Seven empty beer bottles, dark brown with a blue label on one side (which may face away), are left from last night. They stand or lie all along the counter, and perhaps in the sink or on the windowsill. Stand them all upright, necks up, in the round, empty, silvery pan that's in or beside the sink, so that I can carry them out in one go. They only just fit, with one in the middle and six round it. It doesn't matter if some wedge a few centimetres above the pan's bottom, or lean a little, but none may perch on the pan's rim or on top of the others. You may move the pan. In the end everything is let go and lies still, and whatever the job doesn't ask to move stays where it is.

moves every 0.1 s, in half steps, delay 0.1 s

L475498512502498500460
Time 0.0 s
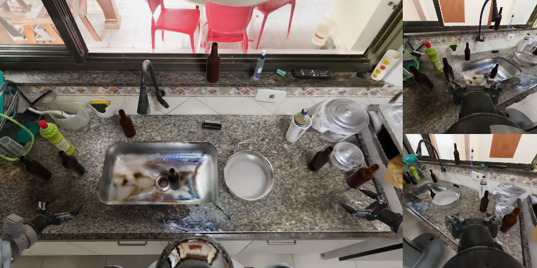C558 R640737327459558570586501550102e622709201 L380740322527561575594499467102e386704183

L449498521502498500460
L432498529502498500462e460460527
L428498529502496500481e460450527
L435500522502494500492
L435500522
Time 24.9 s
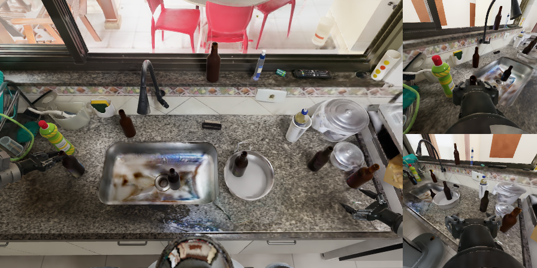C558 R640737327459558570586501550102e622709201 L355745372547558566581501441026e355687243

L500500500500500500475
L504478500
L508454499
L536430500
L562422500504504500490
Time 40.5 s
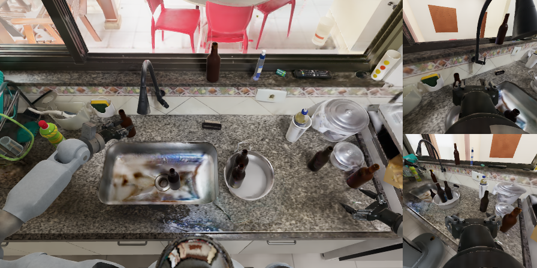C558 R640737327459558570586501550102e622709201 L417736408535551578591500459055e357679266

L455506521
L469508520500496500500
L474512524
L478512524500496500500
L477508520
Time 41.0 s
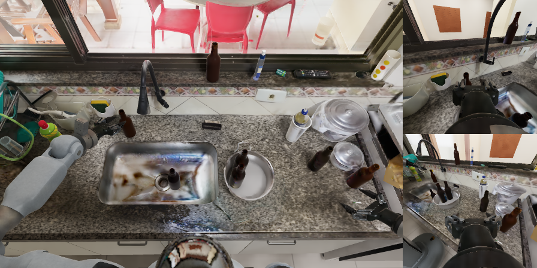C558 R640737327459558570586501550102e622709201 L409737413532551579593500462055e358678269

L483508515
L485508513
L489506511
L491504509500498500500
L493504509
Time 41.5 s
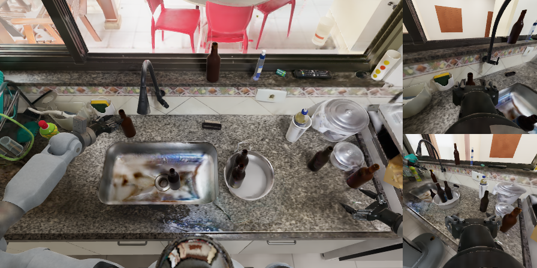C558 R640737327459558570586501550102e622709201 L406739416532551580593500463055e359678271

L493504509
L491504509
L492504505
L496502502
hold
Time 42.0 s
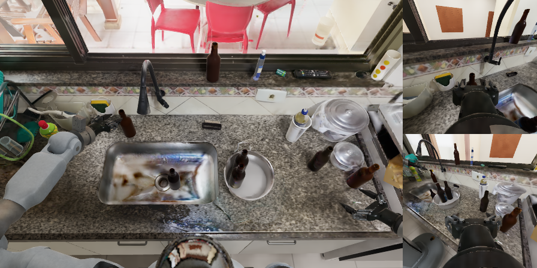C558 R640737327459558570586501550102e622709201 L405739418531551580593500464055e360677274

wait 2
L508516524502498500500
L517530547
L519536547500498502491
L507526542500496502491
L499514522500498502460
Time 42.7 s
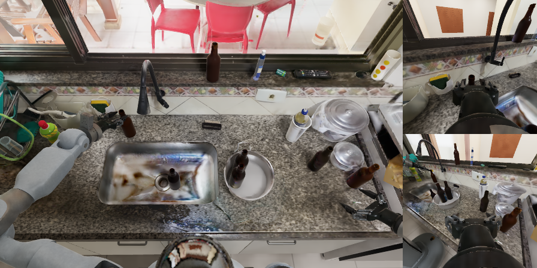C558 R640737327459558570586501550102e622709201 L409745426530551581594501465048e362676281

L497504508500500500460
L494500502500500500462
L496500500500500500475
L498500500500498500475
L498500500500498500475
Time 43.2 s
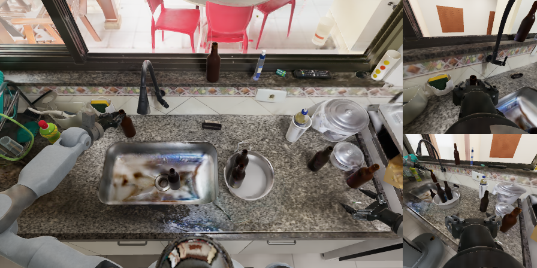C558 R640737327459558570586501550102e622709201 L409745427530551581594501465026e363676283

L504478498
L510454495
L541434487504502500490
L571424481506504500490
L586450472504506498490
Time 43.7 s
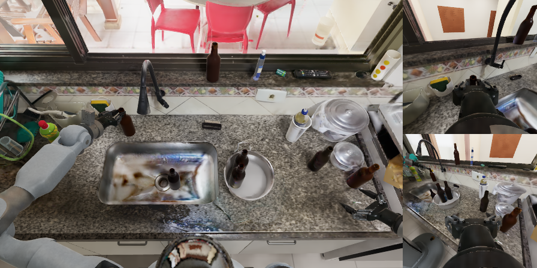C558 R640737327459558570586501550102e622709201 L414737424529552581594502465026e363675281

L582468472504506498490
L574482471
L574486473
L578490473504504500490
L578494473504506500490
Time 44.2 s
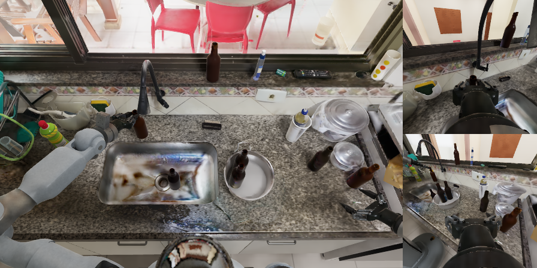C558 R640737327459558570586501550102e622709201 L432734417531550581593502463026e363674280

L578496473504506498490
L578496475
L578498473
L580494475502506500490
L579490477502506500490e510504523
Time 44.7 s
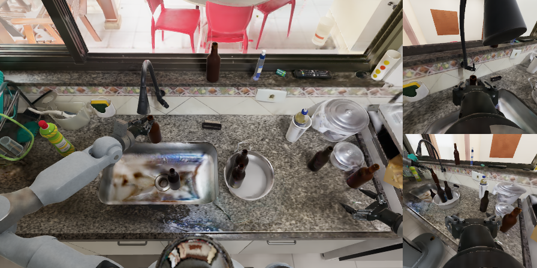C558 R640737327459558570586501550102e622709201 L449735411534549580592502460026e365674285

L575488479504506498490e512506523
L577486479504506498490
L577484481502506500490
L579478483502506500490
L575476483502506498490
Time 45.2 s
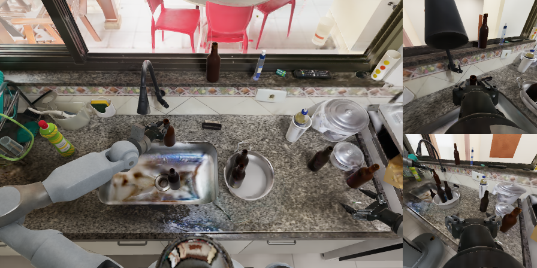C558 R640737327459558570586501550102e622709201 L467734406537549579590503456026e369673292

L575474485504508498490
L573472487504508500490
L573470489502506500490
L574466491502506500490
L572462491504508500490
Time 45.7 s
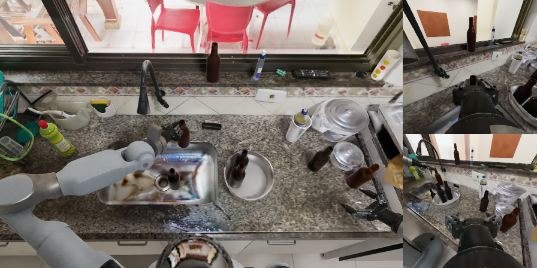C558 R640737327459558570586501550102e622709201 L485729403542548577587503451026e375669301

L570460493504508500490
L568458495502508500490
L568456499502508500490
L562454502504506500490
L564454502502508500490e532490528
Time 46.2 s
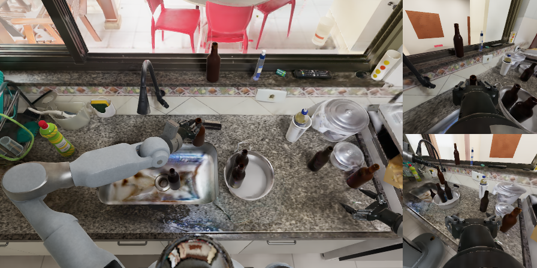C558 R640737327459558570586501550102e622709201 L502722400547548574583503445026e384665309

L564454500502508500490e534490526
L564454502502508498490
L564458498502508500490
L564452498504508500490
L566454494502510500490
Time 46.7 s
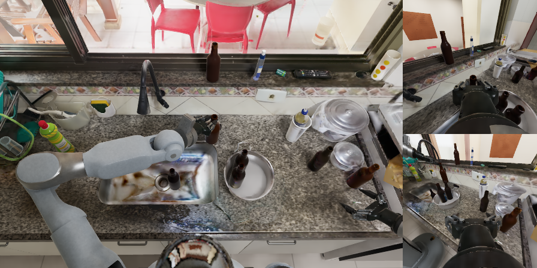C558 R640737327459558570586501550102e622709201 L519713399553548570579504438026e393662315

L566458494502512500490
L564456494502512498490
L563458490502512498490
L565458486500514500490
L567460481500514500490
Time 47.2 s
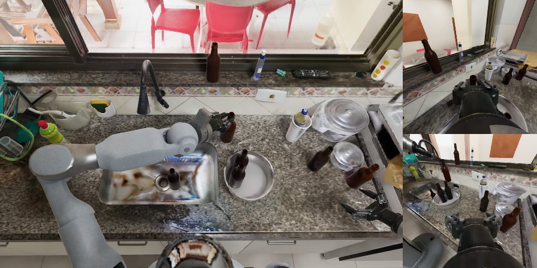C558 R640737327459558570586501550102e622709201 L535706395560549563570504429026e402658320

L563462478502516498490
L562468470500520498490
L560472470500520500490
L560476466500522500490
L556486462500524500490e528476502
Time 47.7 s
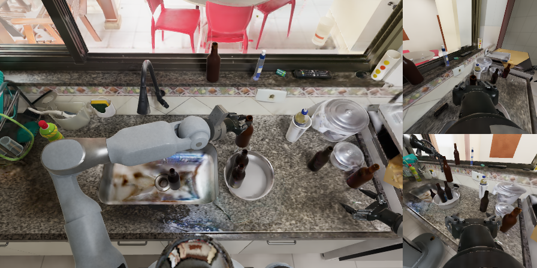C558 R640737327459558570586501550102e622709201 L551701386571550550556502417026e410655322

L548492467500520500490e526474500
L531492482502512500490
L519506489502508498490
L514516493502506498490
L513524491500506500490e512496503
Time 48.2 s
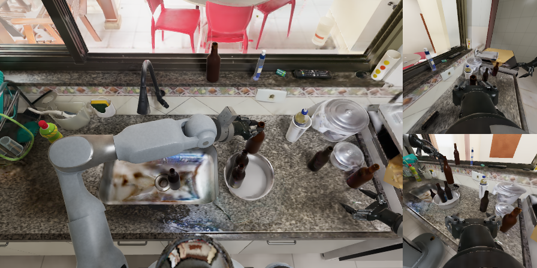C558 R640737327459558570586501550102e622709201 L559703380576550540546501411026e414652323

L514516493e512490501
L510508497500502500490
L508504497500502498490
L506504498
L506506498502502500490
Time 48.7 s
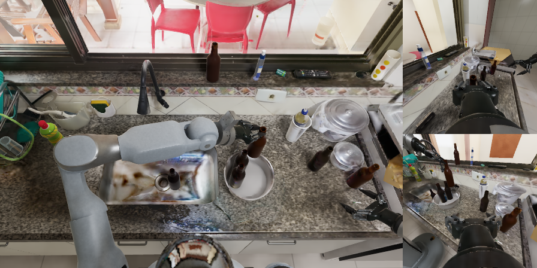C558 R640737327459558570586501550102e622709201 L561707378577551538544500410026e416653324

L506504498
L508504495500504500490
L506504498
L504502502
hold
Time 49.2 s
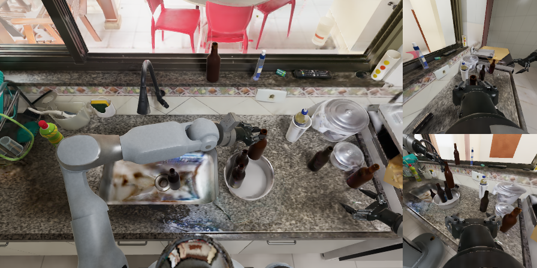C558 R640737327459558570586501550102e622709201 L562709377578551536541500409026e417653325

L502494504
L500494504
L500494504
L500494502
L500496502
L500496500
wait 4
L502528500
L502558500
L498588496
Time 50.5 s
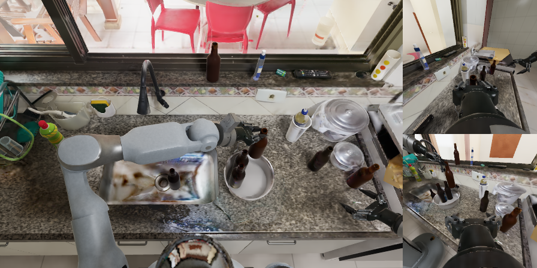C558 R640737327459558570586501550102e622709201 L562712378578550537542501409026e417656325

L499564492
L500558494
L502564498e501544514
L498582496e503550516
L500562496
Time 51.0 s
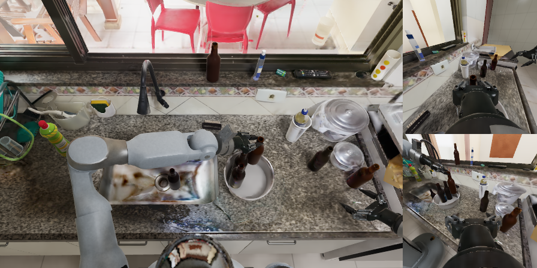C558 R640737327459558570586501550102e622709201 L562729377578551536542501409026e418663328

L500544498
L500542496
L498538496
L498532496
L498528496
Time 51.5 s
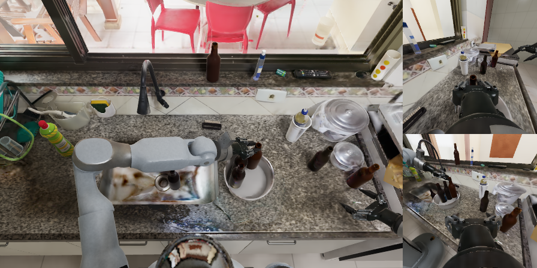C558 R640737327459558570586501550102e622709201 L562736377578550537542501409026e419669330

L500526496e498522504
L500520496e496522502
L498516498
L498514500
L498516498
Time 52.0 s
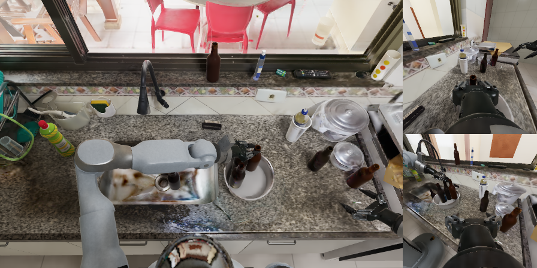C558 R640737327459558570586501550102e622709201 L562740377578551536542501409026e418672330

L498516498
L498514498
L498512500
L498508500
L498508500
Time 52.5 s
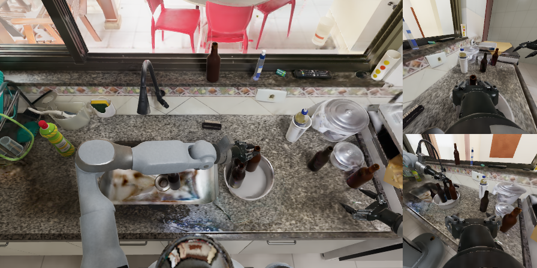C558 R640737327459558570586501550102e622709201 L562741376578551536542501409026e418673330

L500508500
L500508500
L498506500
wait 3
L500502500500500498516
L500500500500500498516
L500500500500500500514
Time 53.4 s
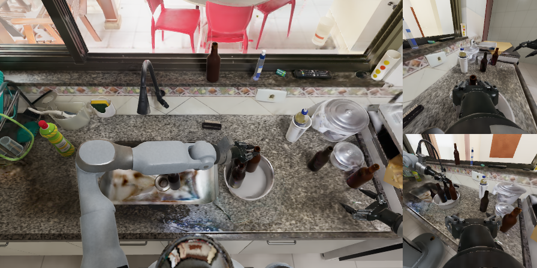C558 R640737327459558570586501550102e622709201 L562742377579550536542501409036e418673331

L500502498500500500505
hold
hold
hold
R529502512504504502460 L485476491
R556502522508510503460 L469454484
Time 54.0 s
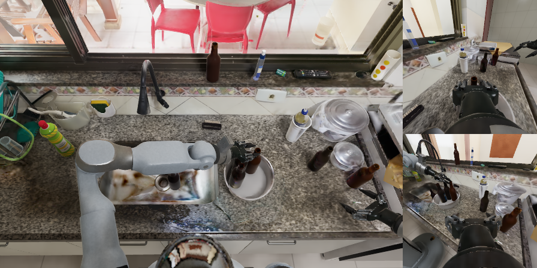C558 R642737328459557571587500550094e623709202 L561741376578550536542501409040e416672330

R547502519506508502462 L477456490
R545502519506508502481e515478513 L471468482
R558500526508508503492e519476521 L454474473
R570510523506510504500 L444466474
R572508527506512504500 L445484464
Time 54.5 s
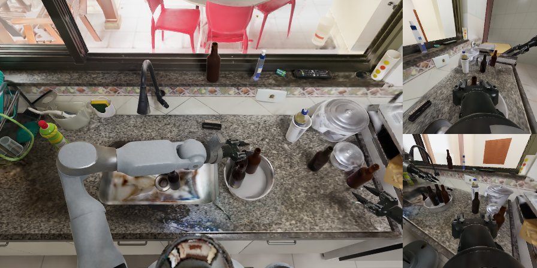C558 R656737334464551578590499543056e626707207 L550732373578550537542501409040e406668324

R572504529508512503500 L441500462
R570502529508512503500 L437512462
R572504527508512505500 L439512464
R572504527510512503500 L439512462
R572504527508512503500e521482539 L439514464
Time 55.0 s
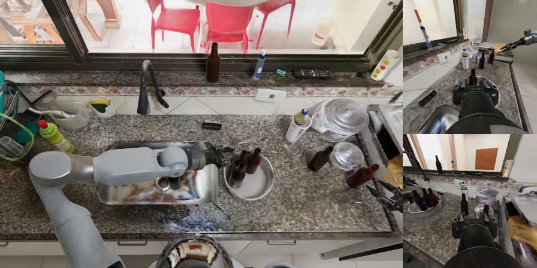C558 R673738341470543585594499534056e631706216 L534733365578550537542501409040e391668315

R559510538506510504500e521478543 L439514464e441518454
R549518549504510502500 L437514464e440520450
R539520549506508502500 L439516464
R524512526 L441516464
R511508507 L439516464
